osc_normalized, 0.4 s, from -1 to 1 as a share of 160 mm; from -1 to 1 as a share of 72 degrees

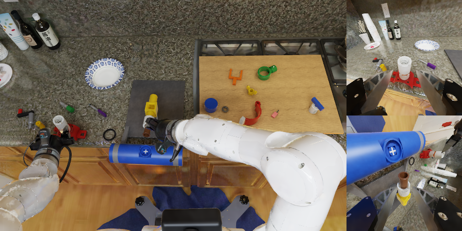R 423 135 152, 42 58 -70, 19 70 69, 34. L 446 507 139, 86 21 -47, 19 -98 -10, 58. Camera -12 0 1031, 49 6 -87, 0 -100 -7

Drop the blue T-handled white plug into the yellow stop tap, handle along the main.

[0.007, -0.085, 0.031, 0.025, 0.011, -0.019, 0.35, 0.000, 0.000, 0.000, 0.000, 0.000, 0.000, -0.38]
